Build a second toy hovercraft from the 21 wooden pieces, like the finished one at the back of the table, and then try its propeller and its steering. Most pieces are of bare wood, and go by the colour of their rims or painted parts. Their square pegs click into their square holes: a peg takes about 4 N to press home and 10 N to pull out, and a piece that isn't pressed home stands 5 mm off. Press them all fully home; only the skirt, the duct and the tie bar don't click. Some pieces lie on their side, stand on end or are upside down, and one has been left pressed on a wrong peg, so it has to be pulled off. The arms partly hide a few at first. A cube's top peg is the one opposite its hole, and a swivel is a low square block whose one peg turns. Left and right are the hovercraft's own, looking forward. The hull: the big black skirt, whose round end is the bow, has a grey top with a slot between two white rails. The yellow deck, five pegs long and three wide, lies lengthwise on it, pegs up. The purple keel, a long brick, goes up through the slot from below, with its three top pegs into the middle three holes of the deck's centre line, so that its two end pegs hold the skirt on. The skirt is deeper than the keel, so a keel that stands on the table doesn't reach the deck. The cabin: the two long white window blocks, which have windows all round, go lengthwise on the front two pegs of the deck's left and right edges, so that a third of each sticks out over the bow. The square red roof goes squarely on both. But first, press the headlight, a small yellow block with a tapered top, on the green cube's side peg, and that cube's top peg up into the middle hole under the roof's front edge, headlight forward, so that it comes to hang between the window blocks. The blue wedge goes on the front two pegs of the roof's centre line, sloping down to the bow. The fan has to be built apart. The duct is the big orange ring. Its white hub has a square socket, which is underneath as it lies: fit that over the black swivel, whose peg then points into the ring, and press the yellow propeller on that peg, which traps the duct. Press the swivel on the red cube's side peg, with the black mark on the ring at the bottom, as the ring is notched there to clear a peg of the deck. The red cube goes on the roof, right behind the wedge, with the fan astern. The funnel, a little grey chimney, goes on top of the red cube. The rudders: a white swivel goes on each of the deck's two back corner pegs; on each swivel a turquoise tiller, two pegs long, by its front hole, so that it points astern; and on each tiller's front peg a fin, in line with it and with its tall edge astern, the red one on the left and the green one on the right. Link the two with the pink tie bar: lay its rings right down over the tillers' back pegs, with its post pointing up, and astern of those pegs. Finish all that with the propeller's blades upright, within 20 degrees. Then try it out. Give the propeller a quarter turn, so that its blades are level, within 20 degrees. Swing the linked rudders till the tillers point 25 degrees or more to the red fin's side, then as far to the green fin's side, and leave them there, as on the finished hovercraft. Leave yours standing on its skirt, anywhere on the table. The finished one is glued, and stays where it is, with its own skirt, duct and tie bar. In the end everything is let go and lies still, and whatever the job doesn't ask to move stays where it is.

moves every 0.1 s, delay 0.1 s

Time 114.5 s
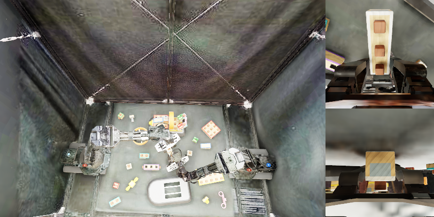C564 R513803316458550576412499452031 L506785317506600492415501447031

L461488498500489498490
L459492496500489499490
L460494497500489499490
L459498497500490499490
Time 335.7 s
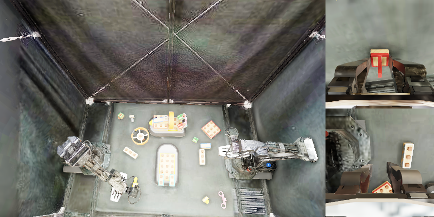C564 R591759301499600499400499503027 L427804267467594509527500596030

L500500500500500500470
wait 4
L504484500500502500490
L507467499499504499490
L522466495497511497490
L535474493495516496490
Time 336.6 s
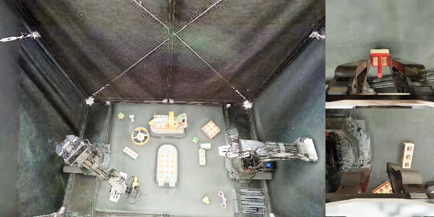C564 R591759301499600499400499503027 L428797267466594511534501594030

L542482494495519496490
L545485496496520496490
L545486497496521496490
L545486497497521495490
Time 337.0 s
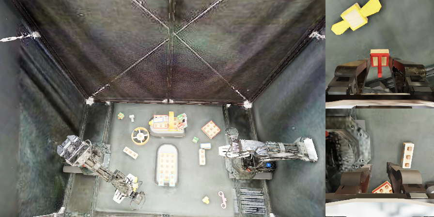C564 R591759301499600499400499503027 L442792266473595514558504582030

L545485498498520495490
L546484499498520496490
L532488500499513497490
L532487501499512497490
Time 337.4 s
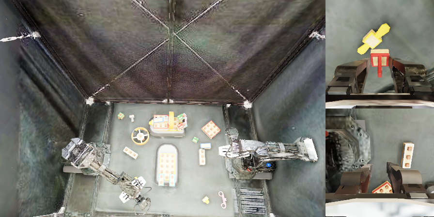C564 R591759301499600499400499503027 L455789267480596518576504565030

L536485502499516497490
L531487501499512497490
L532486503500513496490
L537484503501516496490
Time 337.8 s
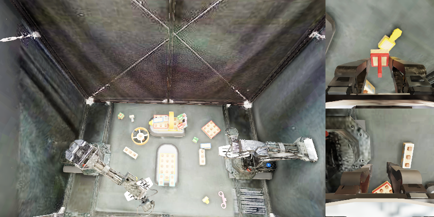C564 R591759301499600499400499503027 L465786268485597521586503551030

L531486503500512497490
L533484505500512497490
L537482507501516497490
L531484505501512497490
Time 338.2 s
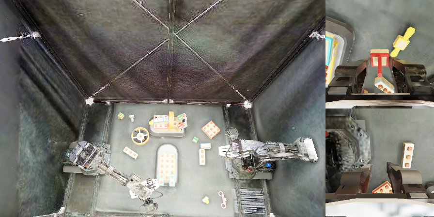C564 R591759301499600499400499503027 L475783270490596525595501532030

L532482507502512497490
L535479508503515497490
L530482507502512497490
L528482508502510497490
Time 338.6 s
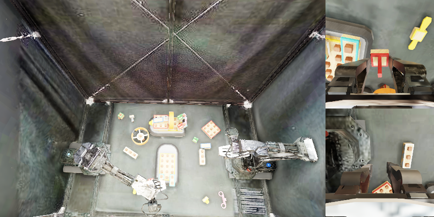C564 R591759301499600499400499503027 L485779272495595530599500516030

L527482508502510498490
L526482508502510498490
L522484508501508498490
L518490506501506497490
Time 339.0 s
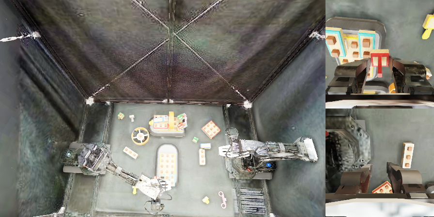C564 R591759301499600499400499503027 L492776275499594533600501502030

L514495504500504497490
L512499503500503498490
L511498502500502497490
L511498503500502497490
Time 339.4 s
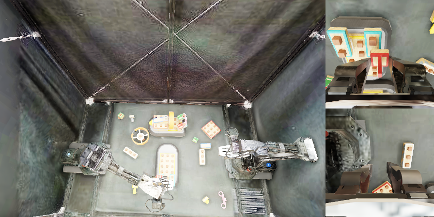C564 R591759301499600499400499503027 L495777276500594535600501497030

L510498502499502497490
L508496503
L507494503
L506494504
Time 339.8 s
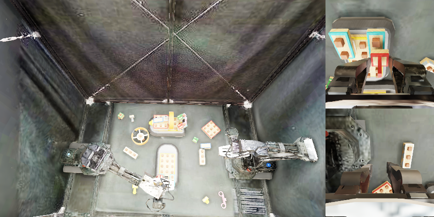C564 R591759301499600499400499503027 L496778277501594535600501495030

L506494504
L506494504
L505494504
L506494504
L505493504
L505493504
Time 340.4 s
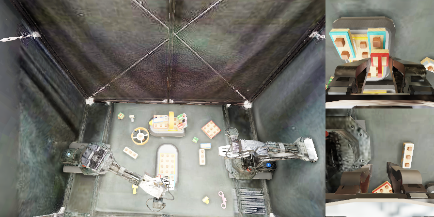C564 R591759301499600499400499503027 L496778277502594535600500495030

L504494503
L502494501
L501494498
L501494496
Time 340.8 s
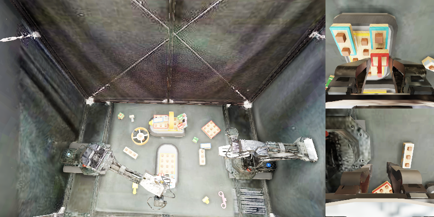C564 R591759301499600499400499503027 L497778279502594535600500496030

L500496497
L499496497
L499497498
L499498498
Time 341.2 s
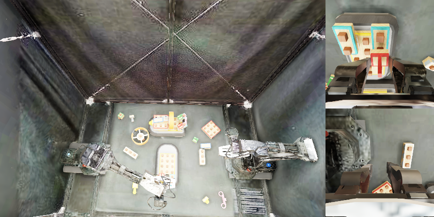C564 R591759301499600499400499503027 L498777278503594534600499496030

hold
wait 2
L499502499
L499504500501500501490
L498506501
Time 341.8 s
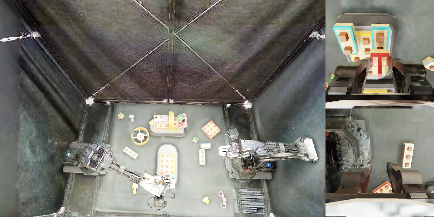C564 R591759301499600499400499503027 L497777278503594534600499496030

L498507501501500502490
L498509501501500503490
L498511501502500503490
L499510501
L499509500
L499509500
L499509500
L500509500
L499506500
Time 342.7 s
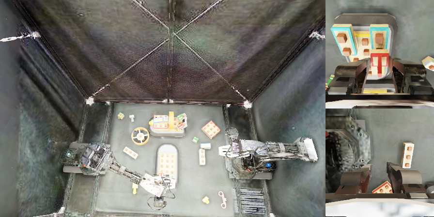C564 R591759301499600499400499503027 L497778278502594535600500496030

L499504500
L500502500
L500502500
hold
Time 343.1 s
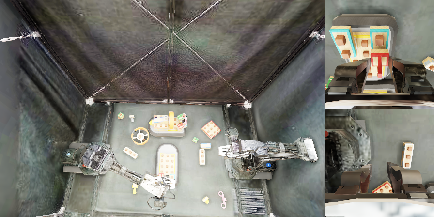C564 R591759301499600499400499503027 L497779278501593536600501496030

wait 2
L500502500
L500503500
L499506500
L499510500
L498511500500500501490
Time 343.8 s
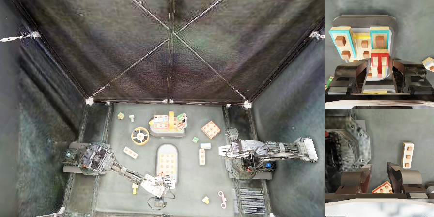C564 R591759301499600499400499503027 L498780278501593536600500496030

L496513501500500502490
L495515501500500503490
L495516501500499504490
L494514500500500504490
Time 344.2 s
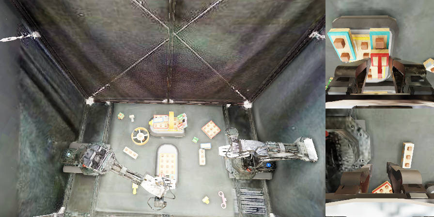C564 R591759301499600499400499503027 L498781278501593536600500495030

L494514501500499504490
L496508501500500502490
L498501501500500500490
L499502502
L498502501
L498502502
L498502501
L498503501
L498503501
L498502501
L498502501
L498501501500500501516
L498500501500500501516
L498500501500500501514
L499499502
L499499502
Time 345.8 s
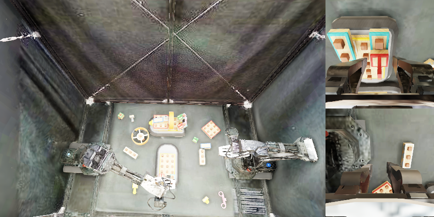C564 R591759301499600499400499503027 L497781278501594535600501495045

L500499502
L499499502
L499499502
L500499502
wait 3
R498501501500494501526 L500484498
R495503502501488501526 L499470495
R494503503501487501515 L501464493
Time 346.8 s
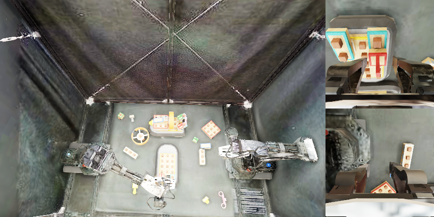C564 R590759301498600499400498496050 L497779278499593536600503496045

R493505504501484501500 L499458498498494495500
R492505505501481502500 L495454503497488493500
R492506505501479502500 L491459508497483492500
R492507506501478502500 L489466512496480491500
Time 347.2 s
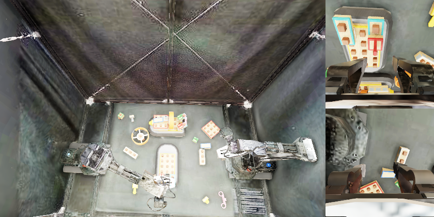C564 R587760302496600500404496473052 L494767279498593536600500506045

R492507506501478501500 L489474515496478491500
R492508506502479501500 L487480518496477492500
R493507506502479501500 L485485517497477493500
R493507506502478502500 L484485516497478493500
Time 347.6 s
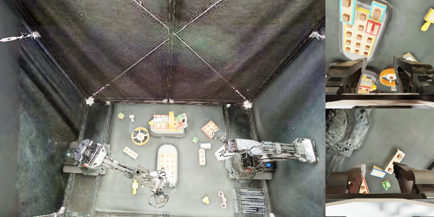C564 R584762304494600500415495447052 L489760283498595532594491533045

R493507507502478501500 L484486517497478493500
R493507507502478501500 L483487516497478493500
R493507507502478501500 L483488516497478493500
R493507506502479502500 L484489516497477494500
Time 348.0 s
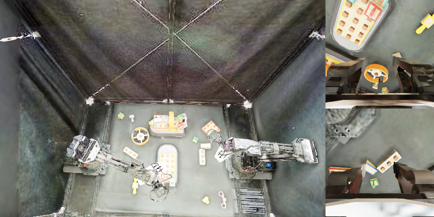C564 R581763306493600501434496425052 L483756287497596529582486556045

R493508506503479501500 L484490515497477494500
R493507506503478501500 L483490515497477494500
R493507507503478501500 L482492514497477494500
R493507507502479501500 L482492514498477494500
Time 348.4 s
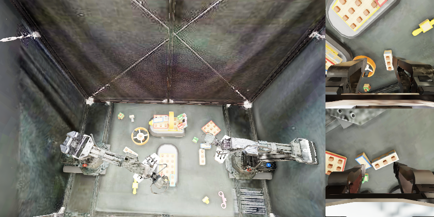C564 R578765308491600502457498410052 L476753292496597525562483576045

R493507508503479501500 L482493513498478494500
R493506508503478502500 L482494513498478494500
R494507507503478502500 L482495512498478495500
R494507507503479501500 L482496512498477495500
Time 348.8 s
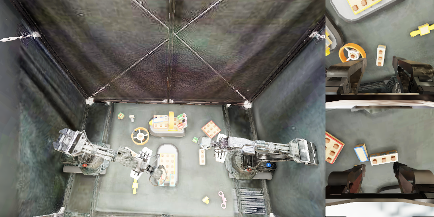C564 R575767311489599504484502401052 L469751295496598522539481590045

R494507506503479501500 L482497512498477495500
R494507507504479501500 L482497511498477495500
R494506508504479501500 L481499511498477496500
R494506508504479501500 L482499511498477496500
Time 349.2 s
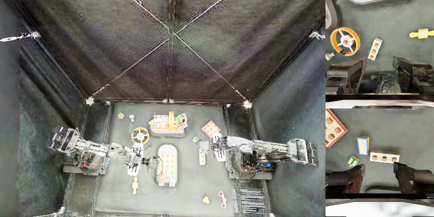C564 R573769313487599505511506401052 L462750298496598519512482598045

R494507507503479501500 L482500510498477496500
R494507507504479501500 L482501509498477496500
R495507507504479500500 L481501509498477496500
R495506507504479500500 L482502509498477497500
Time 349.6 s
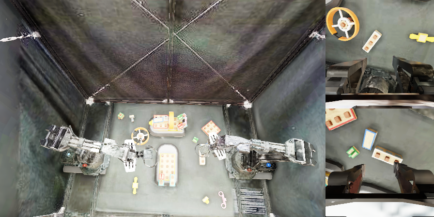C564 R570771316485599506538511408052 L455749300497599515484485598045

R495507508504479500500 L482503509498477497500
R495506508504479501500 L482504508498477498500
R495507507504479500500 L482505507498477497500
R495506507505479500500 L482506507499477498500
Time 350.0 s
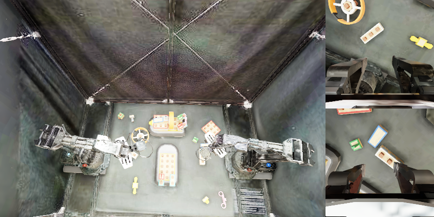C564 R568773319484598508562516423052 L448749302497599511458489590045

R495506507505479500500 L482506506498478498500
R496506507505479500500 L482506506498477498500
R496506508505480500500 L482507505498477499500
R496507508505479500500 L483508505498477499500
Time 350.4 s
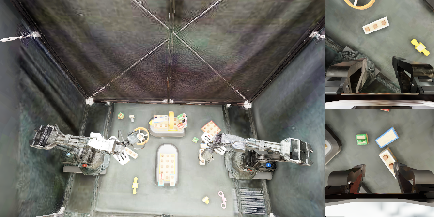C564 R565775321482598510580520444052 L441750304498600508434493575045

R496507508505479500500 L483508505498477499500
R496506507505479500500 L483509505499477499500
R497506507505480499500 L483510504499477500500
R497506507505480499500 L484510504498477500500
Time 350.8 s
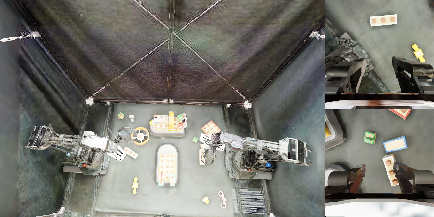C564 R563777324480597511593523470052 L434752304500600505416497555045

R497506507505480499500 L484511503498477500500
R497507507506480499500 L484511503498477500500
R498507507506480499500 L484512502498478501500
R497506508506479499500 L484512502498477501500
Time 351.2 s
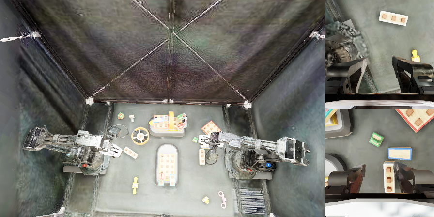C564 R562778326478597513597522497052 L428755305501600502405501530045

R498506508506479499500 L485513502498477501500
R498506508506480499500 L486513501498477501500
R498507507506480498500 L491510502499485502500
R498507506506480498500 L497507501500493503500
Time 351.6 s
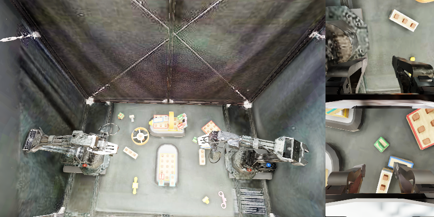C564 R560780329476596515595520526052 L423757304503600499400503506045

R498506507506480498500 L500505501500497503500
R499506507506480498500 L501504502500498503500
R499506507506480498500 L501504502500498503500
R499506507507480498500 L501504502501498503500
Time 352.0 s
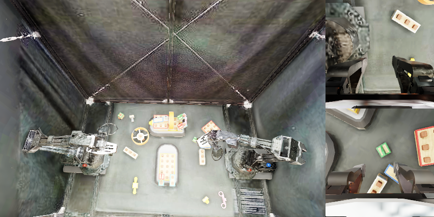C564 R559782332475595516585514551052 L422758305503600499400503504045

R499506507507480498500 L501504500
R500507507507480498500 L501502500
R500507508507480497500
R500507507507480497500
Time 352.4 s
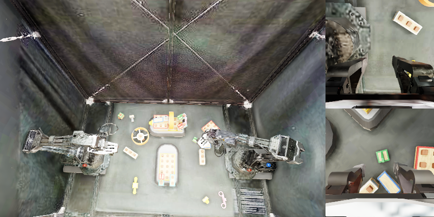C564 R558784335473594519569506572052 L423759305500600499400500503045

R500509505505486498500
R501510503503493499500
R501511502501497500500
R501510501501497500500
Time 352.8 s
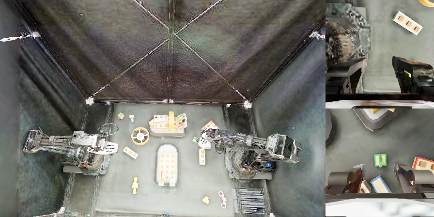C564 R557787336472594519559501581052 L423759305500600500400500503045

R502509501
R501508501501498500500
R501509501501498500500
R501506500
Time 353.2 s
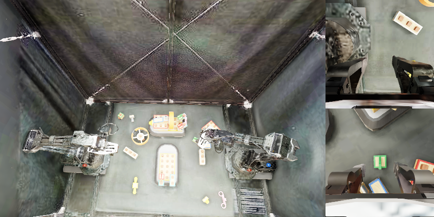C564 R557790337471594520557500582052 L423759305500600500400500503045

R502503500
R503501499
R503500499
R503500499
R503500499
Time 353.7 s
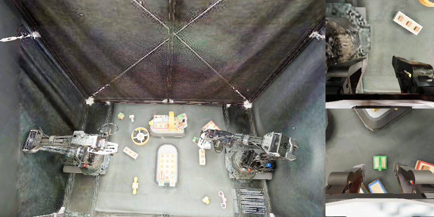C564 R557791337472594520556500583052 L423759305500600500400500503045

hold
hold
hold
hold
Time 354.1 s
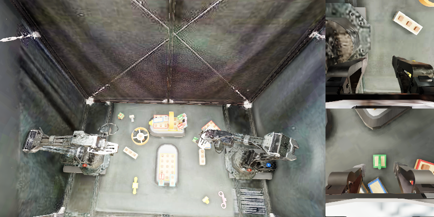C564 R557791337471594520556500583052 L423759305500600500400500503045

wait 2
R499502500500499500500
R499504501
R499507501
R500509500
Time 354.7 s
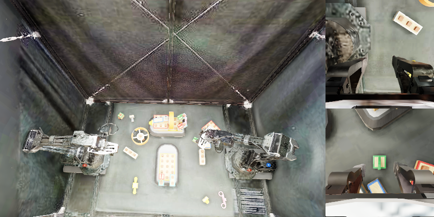C564 R557792337471593520555499583052 L423759305500600500400500503045

R500508499
R500508500
R499509500
R500508500
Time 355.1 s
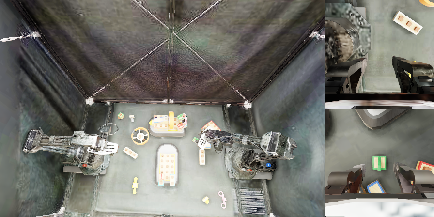C564 R557794337471593520555500583052 L423759305500600500400500503045

R500509500
R500509500
R500508499
R500508500
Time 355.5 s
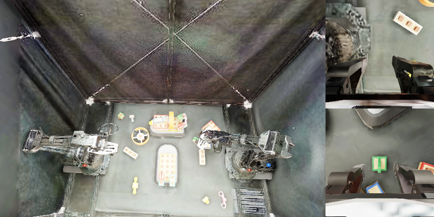C564 R556796337471593520555499584052 L423759305500600500400500503045

R500509500
R500508500
R500509500
R500509500
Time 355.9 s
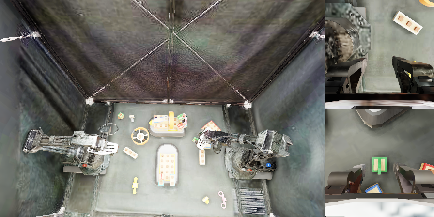C564 R556798338471593520555499584052 L423759305500600500400500503045

R500508500
R500508499
R500509499
R500507500
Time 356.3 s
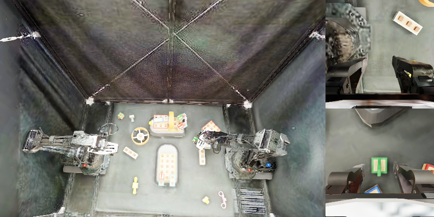C564 R556801338471593520555499584052 L423759305500600500400500503045

R500508499
R500509499
R501508499
R500509499
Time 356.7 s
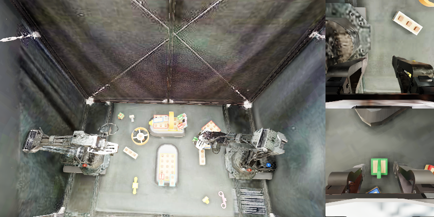C564 R555803338471593520555499584052 L423759305500600500400500503045

R500510500
R501508499
R500504499
R501503498
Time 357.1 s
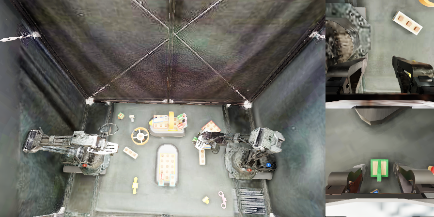C564 R555805338471593520555499584052 L423759305500600500400500503045

R502503499
R501502499
R501502499
R501502499
hold
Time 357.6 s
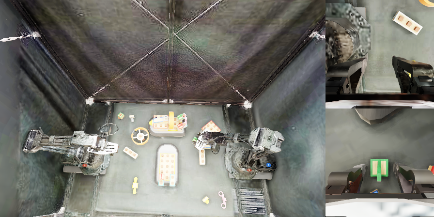C564 R555805338471594520555500583052 L423759305500600500400500503045

hold
R500502500
R500503500
R500503500
